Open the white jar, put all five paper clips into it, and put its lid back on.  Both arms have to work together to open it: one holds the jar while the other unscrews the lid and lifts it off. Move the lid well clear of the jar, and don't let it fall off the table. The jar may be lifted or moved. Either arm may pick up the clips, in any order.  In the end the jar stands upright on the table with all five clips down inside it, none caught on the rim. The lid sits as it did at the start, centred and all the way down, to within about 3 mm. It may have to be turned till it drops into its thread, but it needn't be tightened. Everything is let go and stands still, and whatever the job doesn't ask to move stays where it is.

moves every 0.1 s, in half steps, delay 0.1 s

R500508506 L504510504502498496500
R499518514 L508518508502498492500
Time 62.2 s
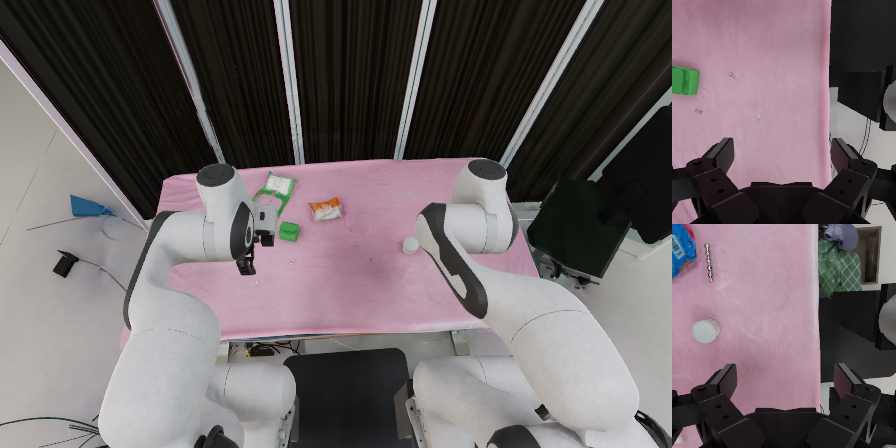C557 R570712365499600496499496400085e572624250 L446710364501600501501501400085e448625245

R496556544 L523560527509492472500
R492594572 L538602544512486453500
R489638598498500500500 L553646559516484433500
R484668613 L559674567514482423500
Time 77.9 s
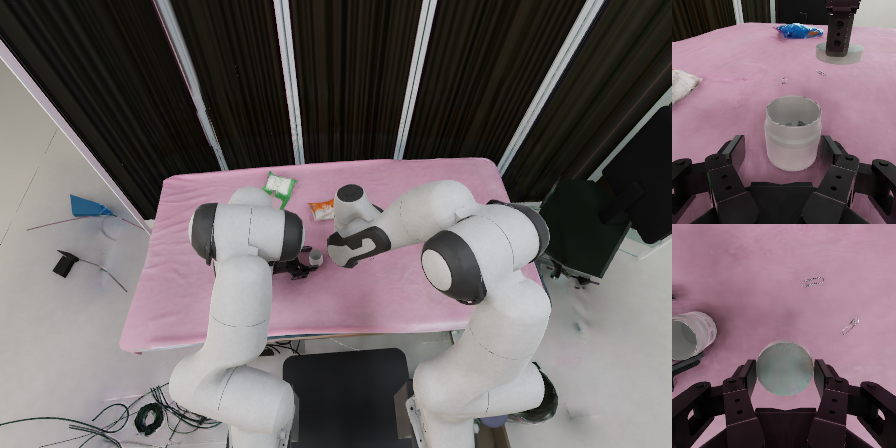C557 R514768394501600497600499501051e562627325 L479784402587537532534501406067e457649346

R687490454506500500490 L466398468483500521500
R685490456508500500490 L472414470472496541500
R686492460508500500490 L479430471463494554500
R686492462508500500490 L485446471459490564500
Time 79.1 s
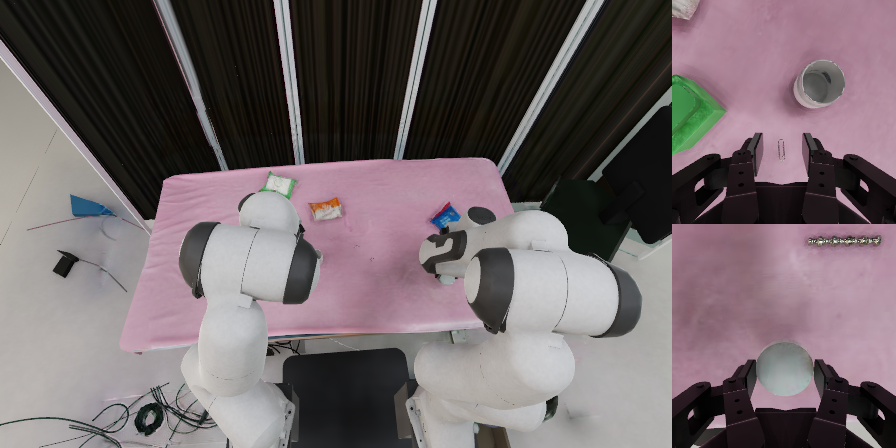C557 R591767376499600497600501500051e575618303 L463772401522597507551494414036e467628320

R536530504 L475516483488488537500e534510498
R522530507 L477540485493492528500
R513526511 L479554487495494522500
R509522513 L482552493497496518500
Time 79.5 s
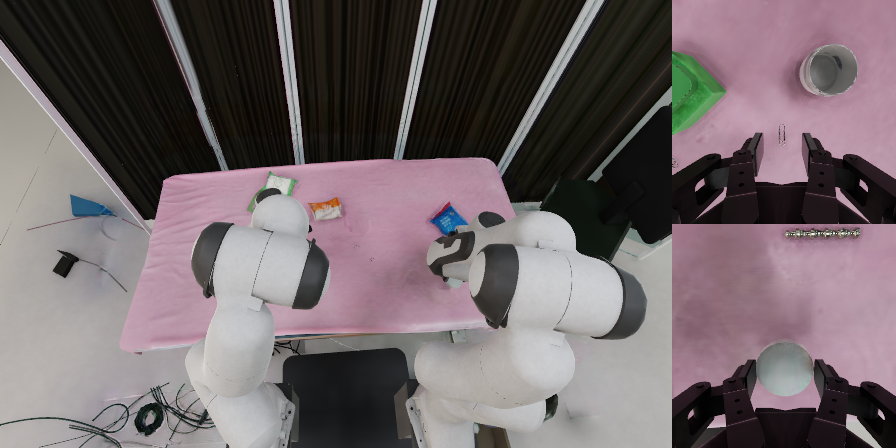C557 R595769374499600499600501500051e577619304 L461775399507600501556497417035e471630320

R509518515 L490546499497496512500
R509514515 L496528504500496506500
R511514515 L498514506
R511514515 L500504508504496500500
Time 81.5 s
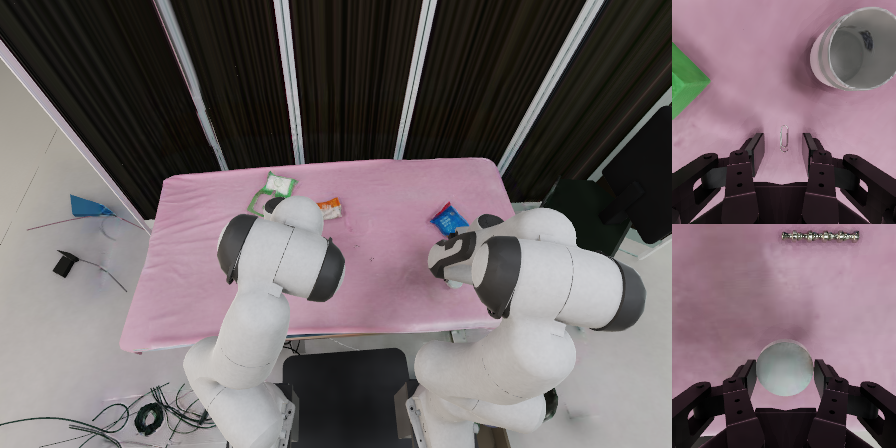C557 R597771375500600500600500502051e579620307 L459785398501600499557499418035e477636326

L504510498
L504510498
L504510498
L504510498
L504510498
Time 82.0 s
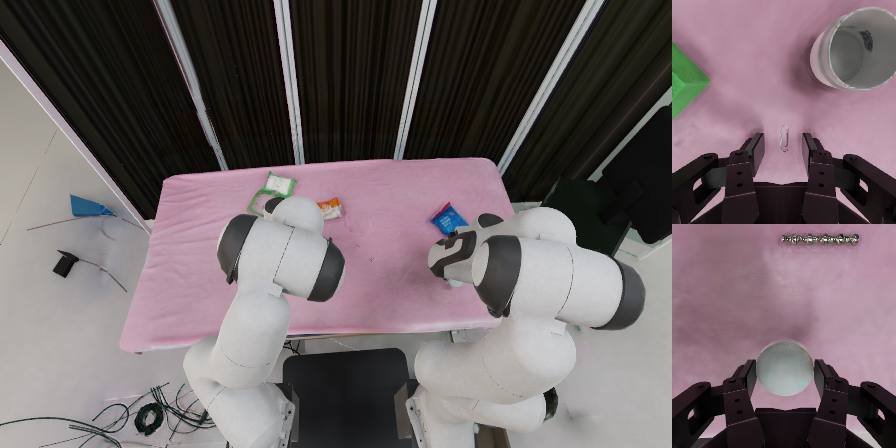C557 R597772376500600500600500502051e579620308 L459785398501600499557499418035e477636326

L504510498
L504510498
L504510498
L504508498502500502465
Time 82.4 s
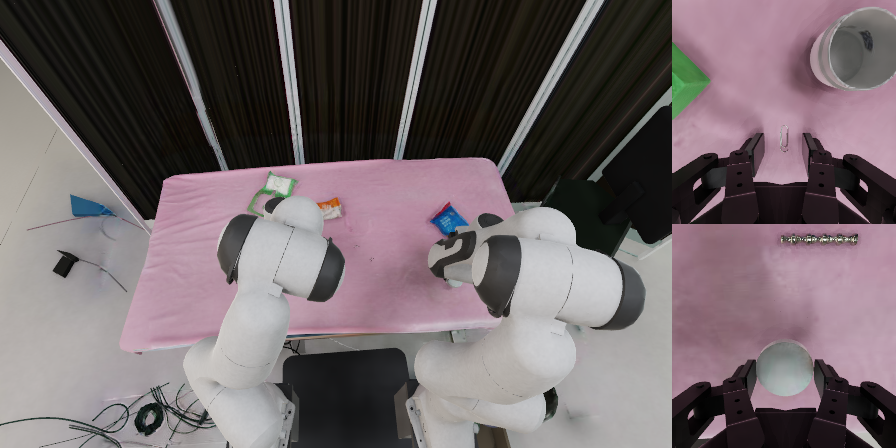C557 R597772376500600500600500501051e579620308 L459785398501600499557499418035e477636326

L504506498502500502465
L504504498502500502466
L500500500500500500480
L500500500500500500494
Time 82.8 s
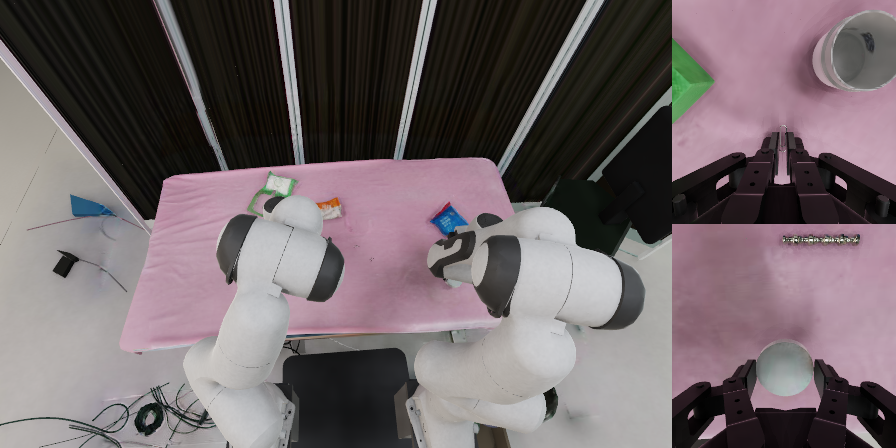C557 R597772376500600500600500501051e579620308 L459785399501600500557499418007e477636326

L500500500500500500493
L500500500500500500493
L500492500
L500484500
L500460500
L500436500
L510416499
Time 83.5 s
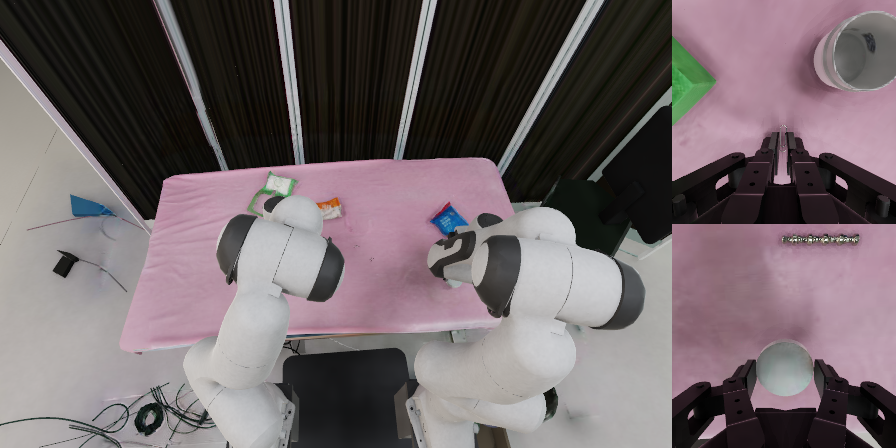C557 R597772376500600500600500501051e579620308 L459784400500600500557500418007e477636325

L526404491500496498493
L561410485500490496493
L585424478498486496493
L596446471498484496493
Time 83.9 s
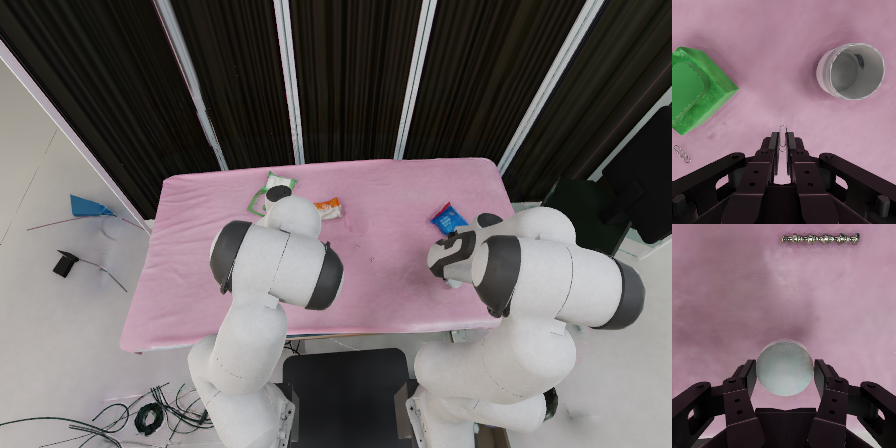C557 R597772376500600500600500501051e579620308 L462774403499600501558501419007e477632320

L596464469498484498493
L578476472498486498493
L561482477498488500493
L539486482498490500493
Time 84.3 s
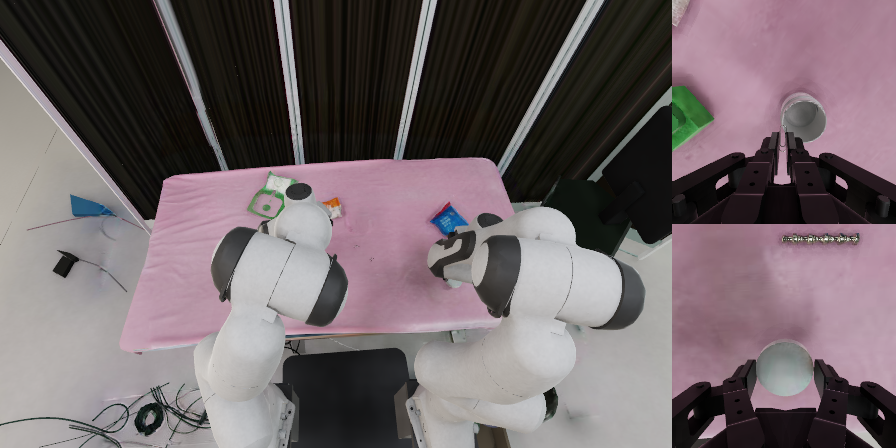C557 R597772376500600500600500501051e579620308 L476771401500600501564501423007e478630315

L525490485498492500493
L513498487496494500493
L507508488
L505508490
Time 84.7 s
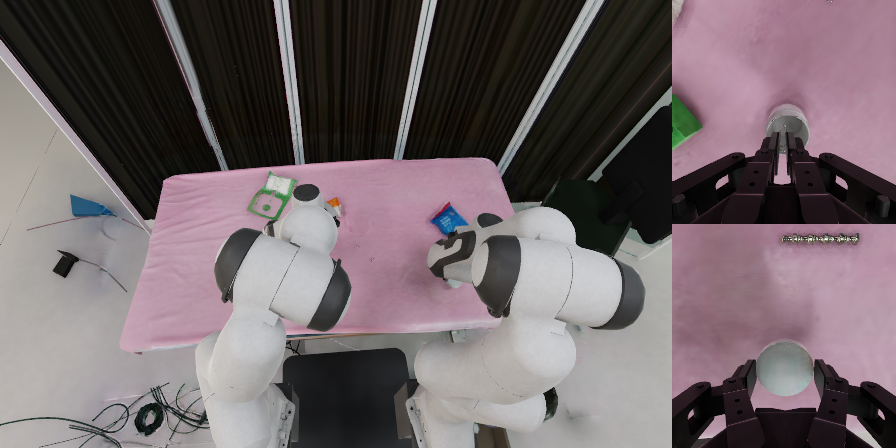C557 R597772376500600500600500501051e579620308 L481771400500600501565501424007e480630314

L502510492
L500504494
L500500496e488496503
L502496496
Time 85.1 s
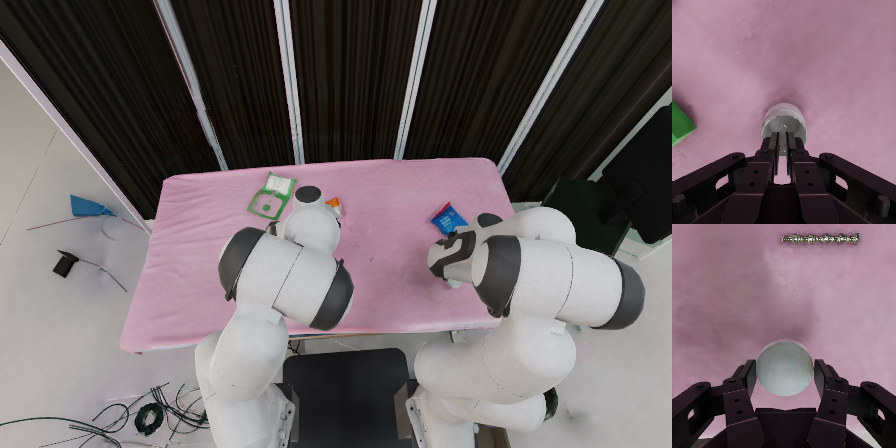C557 R597772376500600500600500501051e579620308 L481773399499600500565501424007e481631314

L502494498
L502492498
L502490496
L502490496
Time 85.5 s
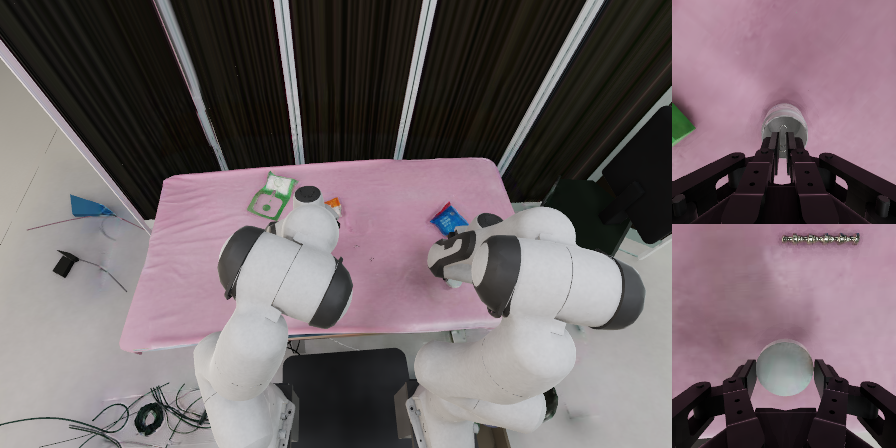C557 R597772376500600500600500501051e579620308 L481773400500600500565500424007e480631315

L502492496
L502490496
L502490496
L502490496
L502492496
L502492494
L502492494
L500492496
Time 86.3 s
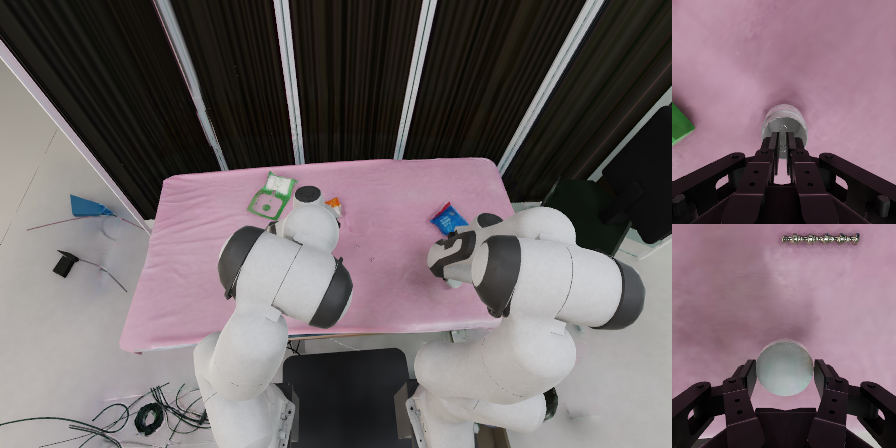C557 R597772376500600500600500501051e579620308 L481773400500600500566500425007e480631315

L500492496500498500514
L500492496500498500508
L512484497500498500508
L522478497500496500500
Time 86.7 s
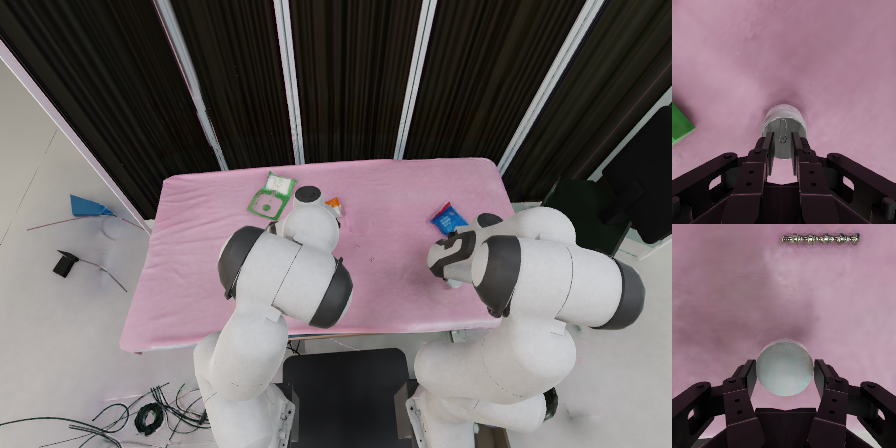C557 R597772376500600500600500501051e579620308 L481773400500600500566500425016e480631315

L568466500500494500500
L612458498500492500500
L650458498500490500500
L670464499500490500500
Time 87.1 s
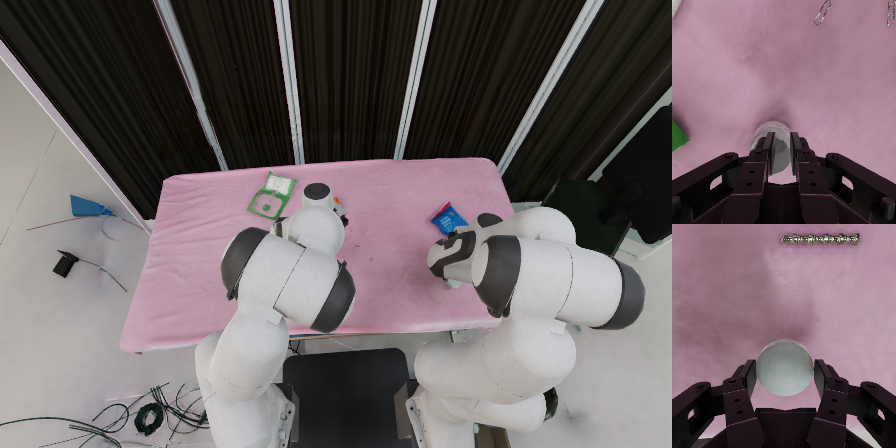C557 R597772376500600500600500501051e579620308 L491770401501600501569500427015e482632313

L662492502500490502517
L646520508500490504517
L618554512500490506516
L599574515500488506500
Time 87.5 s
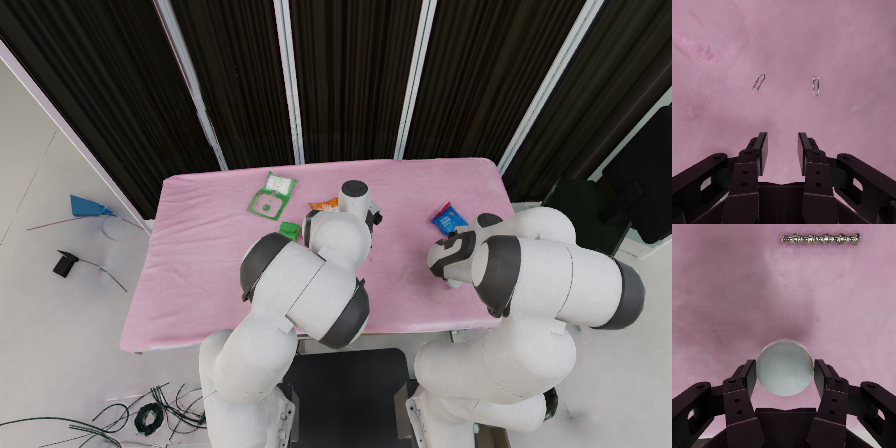C557 R597772376500600500600500501051e579620308 L517768400503600501572499430030e489635311

L577576516500490506500e564570531
L561570515500490504500e550562531
L543548518500492500500
L527528519502494498500
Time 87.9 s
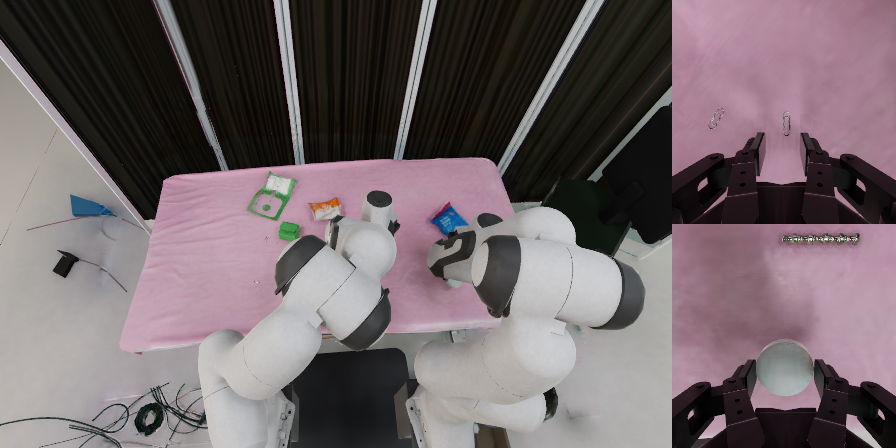C557 R597772376500600500600500501051e579620308 L529781400499600500574501432032e499644314

L515510519502494496500
L509500517502494496500
L507496512502494496500
L507496510504496496500
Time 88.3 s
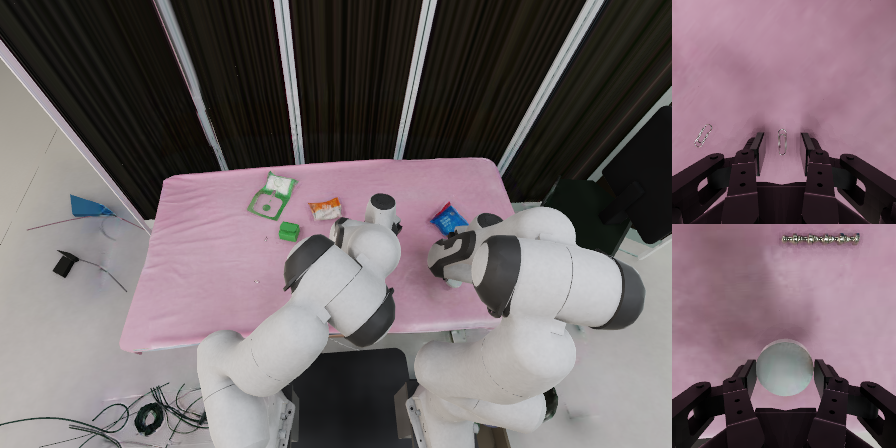C557 R597772376500600500600500501051e579620308 L531785401499600499574500433032e502648316

L504498504504496496500
L500502500504496496500
L500502500504496496500
L500504500
hold
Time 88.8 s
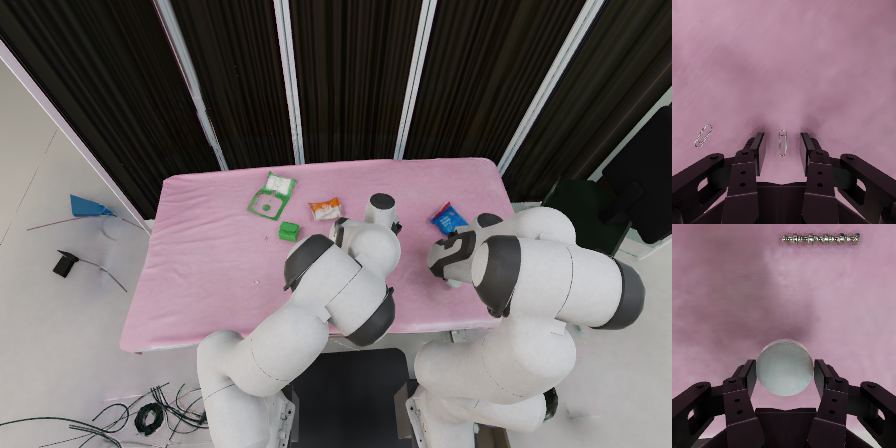C557 R597772376500600500600500501051e579620308 L531785401499600499575500434032e501648317

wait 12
L500502500504498498468
L500500500504498498468
L500500498504498498469
L498500496502498498484
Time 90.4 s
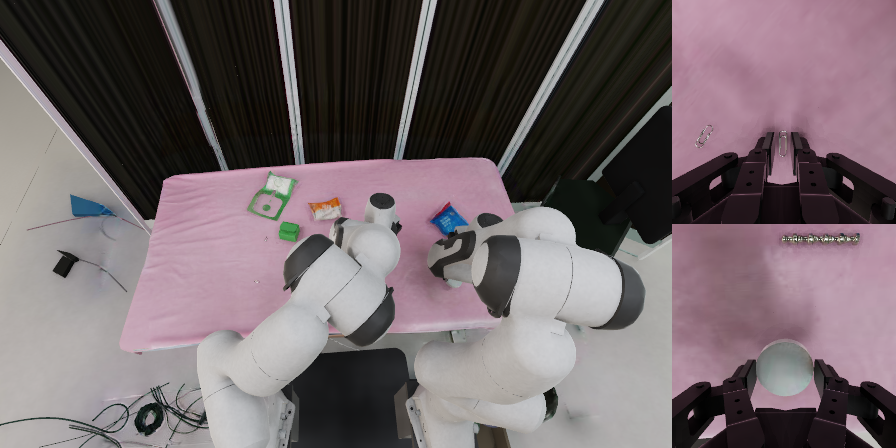C557 R597772376500600500600500501051e579620308 L531785402499600499575500434012e501648317

L498492498504498498493
L498484498504498498493
L486460497504496498493
L476434497
L430414494502490498493
L387398486502486498493
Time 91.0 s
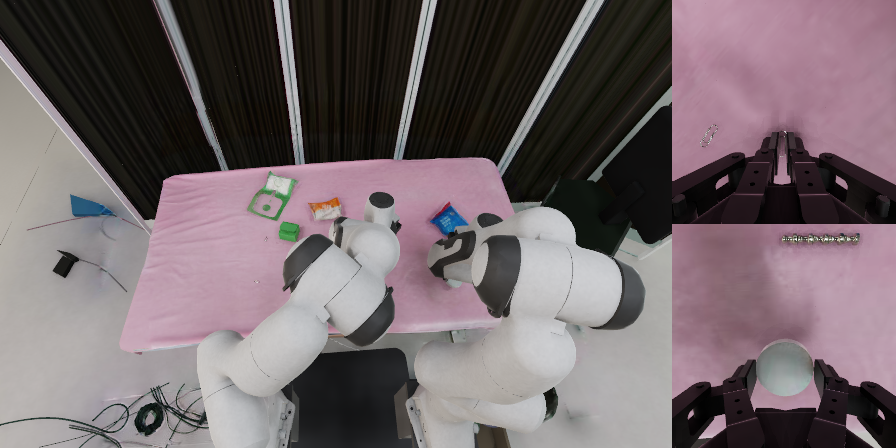C557 R597772376500600500600500501051e579620308 L530783403499600500575500434007e500647316

L347402476500484498493
L326412465498484498493
L330432459498486498493
L342452458498488496493
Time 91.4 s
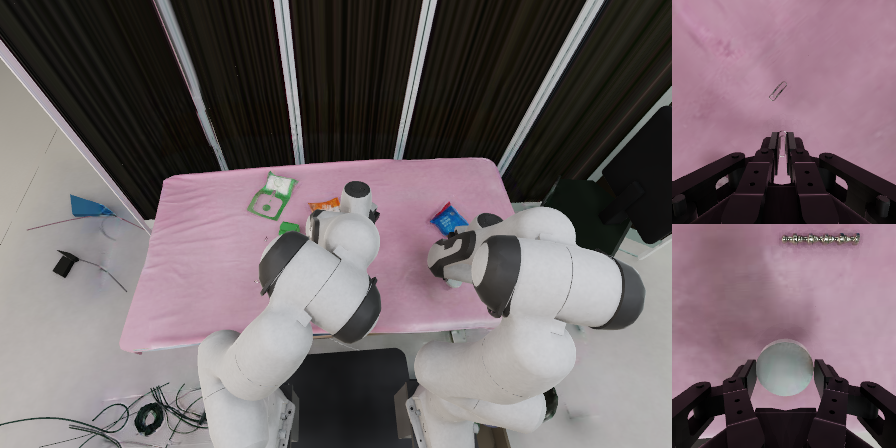C557 R597772376500600500600500501051e579620308 L509773405499600501582502442007e492638314

L370468461500490496493e407438485
L388478466500492496493e416452490
L415482472
L435482475500498496493
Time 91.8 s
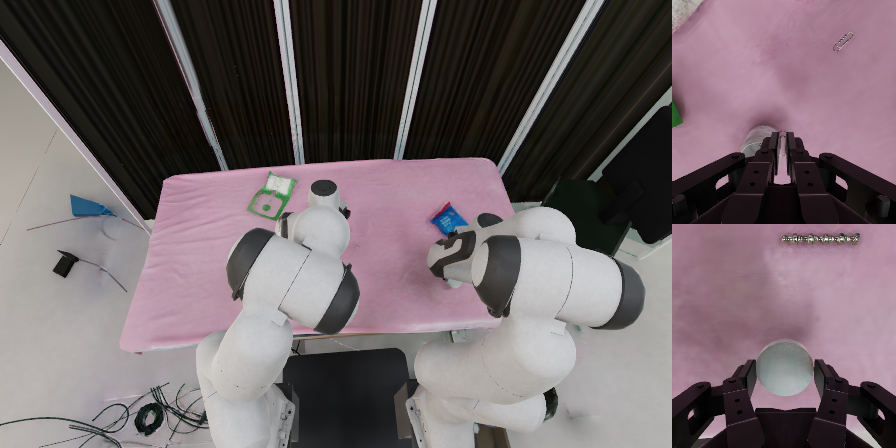C557 R597772376500600500600500501051e579620308 L489770402499600500586501449007e483632314

L459488478
L475494481
L487500481
L493506484
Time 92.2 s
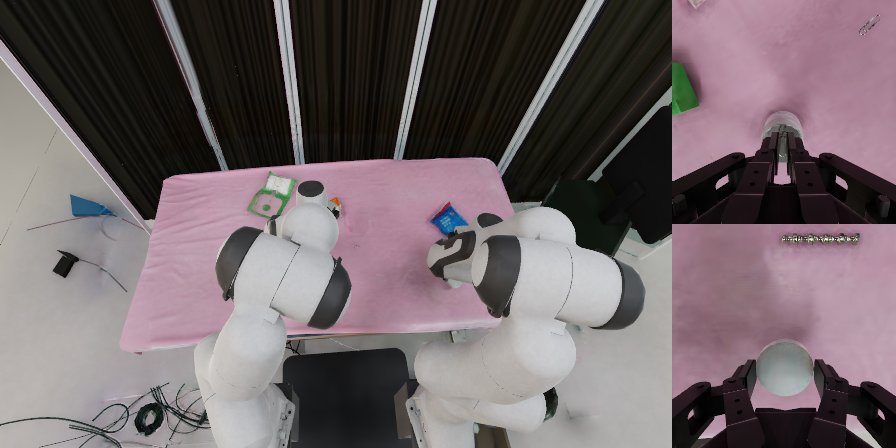C557 R597772376500600500600500501051e579620308 L482770401499600500587500451007e480631315

L497504486
L497504488
L497500490
L497498490
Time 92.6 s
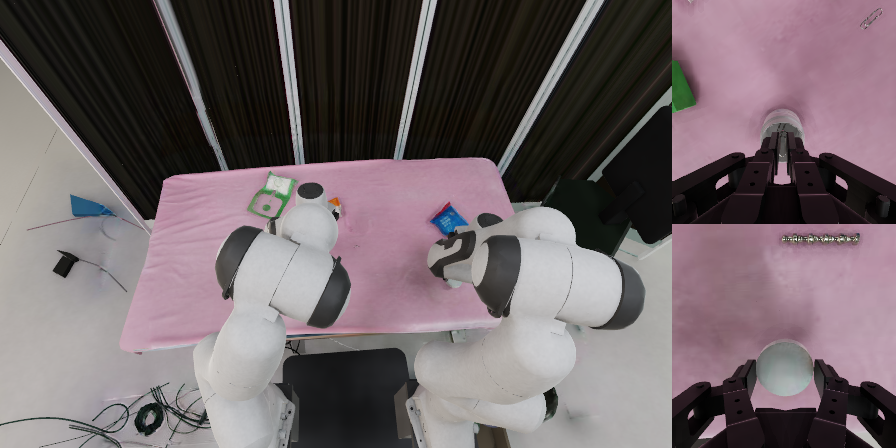C557 R597772376500600500600500501051e579620308 L482771401499600499587500450007e479631315

L496498492
L496498492
L496498492
L496498492
L496498492
L497496490
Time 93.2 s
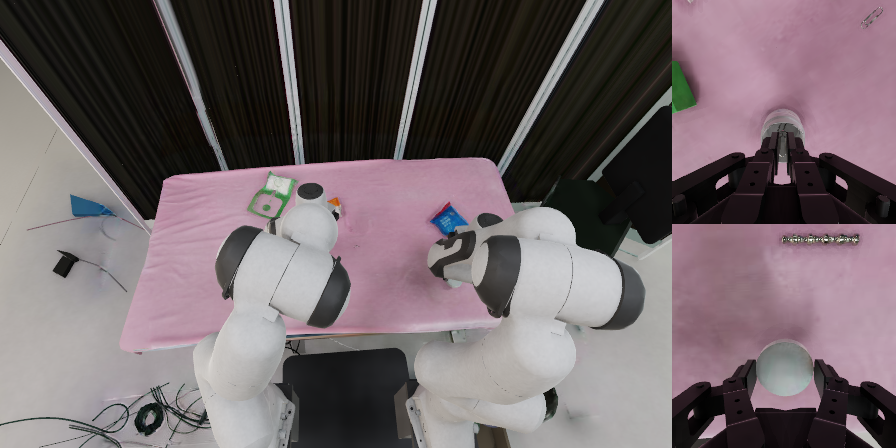C557 R597771376500600500600500501051e579620308 L482772401499600500586501449007e479631315

L498496492
L502494492
L504492494
L506490496
